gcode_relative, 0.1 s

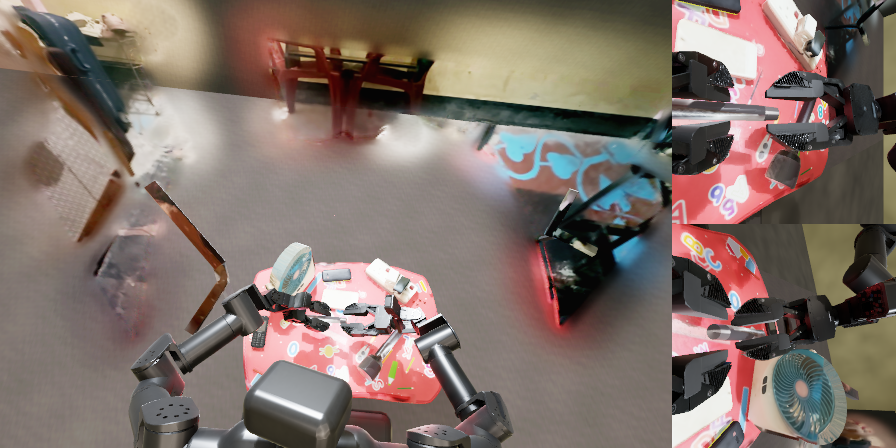R 384 -72 125, 4 93 -37, 98 -11 -18, 36. L 385 -13 102, -2 -76 -65, -100 3 -1, 23. Camera 72 -39 1336, 49 2 -87, 8 -100 2

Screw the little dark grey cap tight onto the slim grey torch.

T1 G91 G1 X0.2 Y0.0 Z-0.8 A0.4 B-1.9 C1.0 S35.7
T2 G91 G1 X0.0 Y0.0 Z0.0 A0.0 B0.0 C0.0 S0.0
